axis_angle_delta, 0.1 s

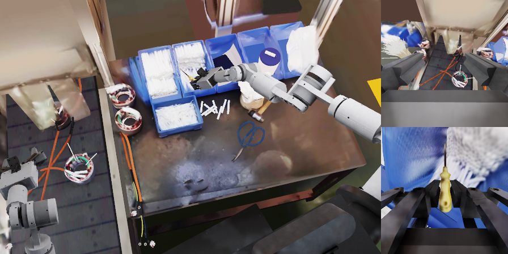R 855 -234 55, 54 18 -82, 32 -95 1, 19. L 700 478 381, 76 0 -65, -3 -100 -3, 74. Base. Camera 108 181 1506, 35 -18 -92, -46 -89 0

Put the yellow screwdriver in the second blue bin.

right position: 0.2 -0.1 -1.1; rotation: -0.30 -0.33 0.89 0.4; gripper: 0.0
left position: 0.1 0.0 0.0
base: 0.0 0.0 0.0
